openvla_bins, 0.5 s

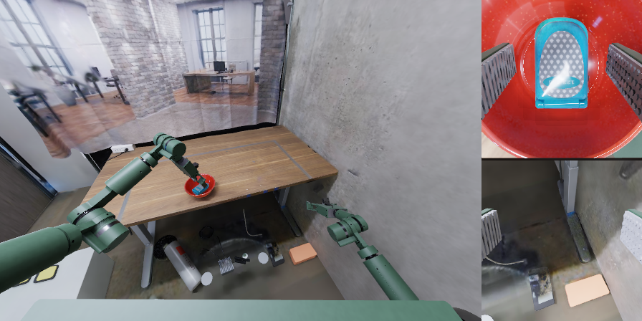R 426 247 900, 1 7 100, 100 2 -1, 85. L -221 121 849, 20 57 80, 81 36 -47, 69. Base. Camera 676, 0 -79 -61

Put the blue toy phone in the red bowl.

128 128 128 128 128 128 255 128 110 115 128 128 128 254 128 128 128
